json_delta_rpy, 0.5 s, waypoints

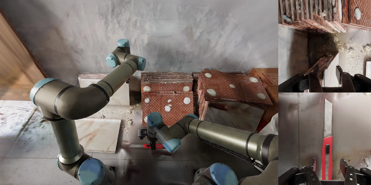R 200 6 63, 0 0 -100, 100 2 0, 56. L 624 192 238, 0 0 -100, -100 5 0, 40. Camera -128 58 930, 67 4 -74, 4 -100 -3

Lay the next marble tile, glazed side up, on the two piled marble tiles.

{"right": {"position": {"x": -0.1, "y": -0.2, "z": 0.1}, "rotation": {"roll": 0.0, "pitch": 0.1, "yaw": 0.0}}, "left": {"position": {"x": -39.3, "y": 5.1, "z": -2.4}, "rotation": {"roll": 0.0, "pitch": -0.1, "yaw": 0.1}, "grip": 0.46}}
